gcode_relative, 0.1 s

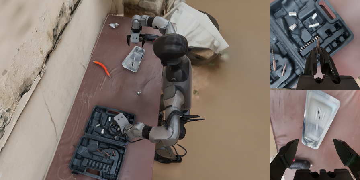R 256 -341 124, -2 17 -99, 100 5 -1, 81. L 217 228 68, 38 -39 -84, -68 -73 3, 6. Camera 73 674 1119, 10 -55 -83, -98 -19 1

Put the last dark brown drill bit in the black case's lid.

T1 G91 G1 X0.0 Y0.0 Z0.0 A0.0 B0.0 C0.0 S81.5
T2 G91 G1 X2.7 Y7.1 Z0.8 A0.1 B-0.1 C0.7 S0.0
